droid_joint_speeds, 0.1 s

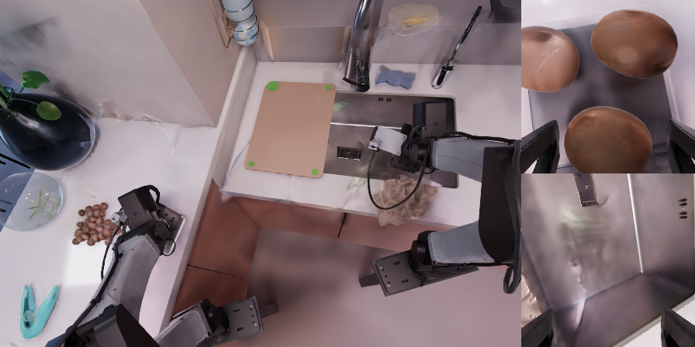R joints -18 85 30 -4 -1 -71, 293 -343 355, 48 -14 -87, 68 -56 47, 66. L joints 11 77 33 -19 -18 -31, 273 355 398, 38 40 -84, 73 -69 0, 69. Camera 3 -1 1080, 43 6 -90, -25 -95 -19

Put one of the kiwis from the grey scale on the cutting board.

[0.00, 0.00, 0.00, 0.00, 0.00, 0.00, 0.33, 0.01, 0.00, -0.01, 0.00, 0.00, 0.00, 0.31]
